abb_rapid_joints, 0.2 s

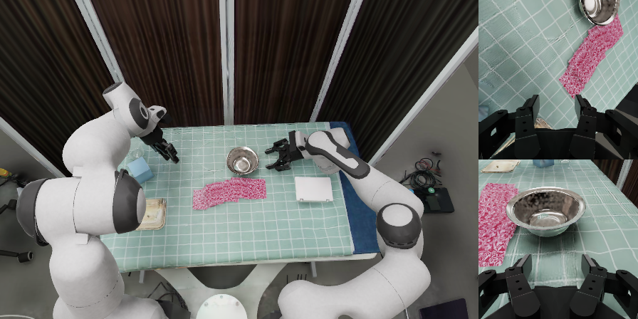R joints -55 80 61 -94 -12 128 -148, 640 -141 27, -7 84 -54, 100 7 -1, 62. L joints -9 18 17 -115 -30 113 9, 535 230 170, -20 -41 -89, -45 -77 46, 45. Camera -17 -49 1189, 49 2 -87, 8 -100 2
T_ROB_R: MoveAbsJ [-55.2,80.5,61.3,-93.5,-11.8,128.3,-147.6], vmax, fine, tool0;
T_ROB_R: g_MoveTo 62.4;
T_ROB_L: MoveAbsJ [-8.9,17.7,16.9,-115.1,-30.2,112.8,9.2], vmax, fine, tool0;
T_ROB_L: g_MoveTo 45.5;

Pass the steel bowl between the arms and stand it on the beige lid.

T_ROB_R: g_MoveTo 62.3;
T_ROB_L: MoveAbsJ [-8.4,17.4,17.1,-115.8,-31.0,112.4,8.5], vmax, fine, tool0;
T_ROB_L: g_MoveTo 45.6;
